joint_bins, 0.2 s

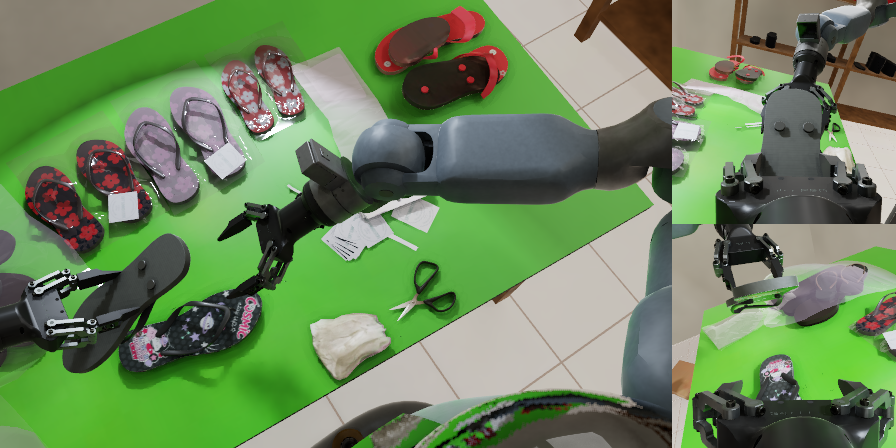R joints -9 39 -47 101 64 -20 -26, 429 35 134, 13 86 -49, 92 -29 -28, 102. L joints 21 -33 13 -80 -42 13 81, 445 158 199, -8 -90 -42, -98 -1 21, 63. Camera 118 37 958, 32 -20 -93, -54 -84 0

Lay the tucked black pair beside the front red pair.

144 140 119 133 113 94 137 255 107 136 151 118 149 126 126 53
